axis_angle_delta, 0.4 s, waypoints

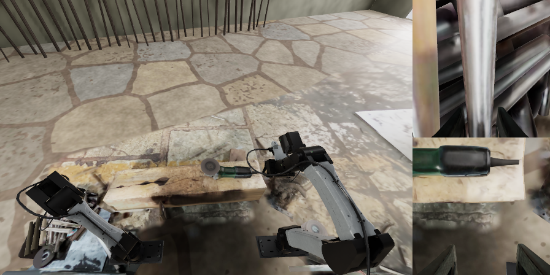R 241 -258 361, 29 16 -94, 3 -99 -16, 47. L 249 703 62, 5 20 -98, 98 -20 1, 26. Camera -102 43 1002, 65 -4 -76, -4 -100 2

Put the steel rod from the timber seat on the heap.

right position: 0.0 0.0 0.0; rotation: 0.37 -0.34 0.86 0.1; gripper: 4.8
left position: 0.0 -1.3 3.7; rotation: -0.09 0.30 -0.95 3.8; gripper: 2.6
